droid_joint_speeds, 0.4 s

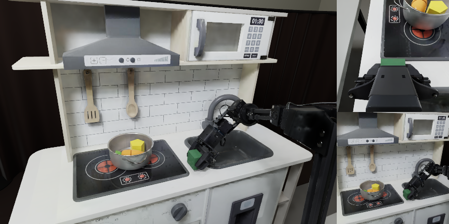R joints -19 8 14 40 84 -116, 302 4 24, 3 66 -75, 100 -6 0, 38. Camera -102 288 355, 83 -40 -38, -42 -91 4

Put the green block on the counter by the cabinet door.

[0.00, -0.01, -0.01, 0.00, 0.02, 0.01, 1.00]
